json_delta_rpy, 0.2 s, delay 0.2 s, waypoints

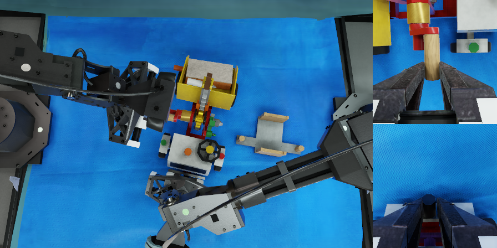R -133 17 26, 25 -6 -97, 24 97 0, 12. L 3 73 149, -1 -49 -87, -97 22 -11, 13. Camera -136 20 657, 23 -1 -97, 1 -100 1

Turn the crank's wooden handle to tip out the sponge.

{"right": {"position": {"x": 16.9, "y": 3.0, "z": -0.1}, "rotation": {"roll": -0.1, "pitch": -1.0, "yaw": -1.1}, "grip": 0.00}, "left": {"position": {"x": -16.5, "y": -0.1, "z": -3.1}, "rotation": {"roll": -1.0, "pitch": 0.3, "yaw": -0.9}, "grip": 0.00}}
